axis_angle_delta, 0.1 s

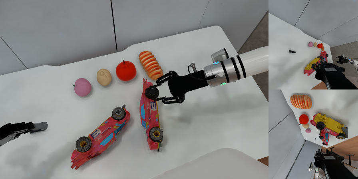R 348 -82 225, 14 89 -44, -93 -3 -37, 32. L 332 257 255, 36 -64 -68, -1 -73 69, 13. Camera 122 48 748, 43 -12 -89, -28 -96 0

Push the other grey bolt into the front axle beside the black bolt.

right position: -0.5 0.3 1.3; rotation: 0.62 -0.66 0.42 7.0; gripper: 3.3
left position: -0.4 -3.2 0.9; rotation: -1.00 -0.02 0.00 6.9; gripper: 0.0
